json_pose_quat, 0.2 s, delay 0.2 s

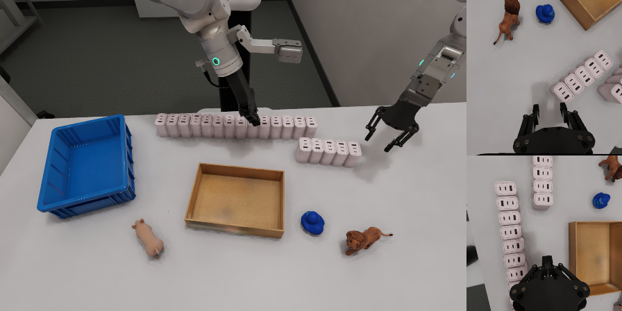R 440 56 106, 19 40 -90, 98 -10 17, 0. L 483 336 82, 31 -36 -88, -67 -74 7, 40. Camera 848 7 510, -61 -1 -79, 0 100 -2
{"right": {"position": [0.440, 0.056, 0.106], "rotation": [0.082, -0.712, -0.664, -0.213], "gripper": 0.000}, "left": {"position": [0.483, 0.336, 0.082], "rotation": [0.118, 0.908, -0.339, 0.215], "gripper": 0.040}}

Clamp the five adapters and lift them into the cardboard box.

{"right": {"position": [0.456, 0.129, 0.075], "rotation": [0.079, -0.719, -0.655, -0.218]}, "left": {"position": [0.480, 0.355, 0.077], "rotation": [0.103, 0.960, -0.079, 0.249]}}
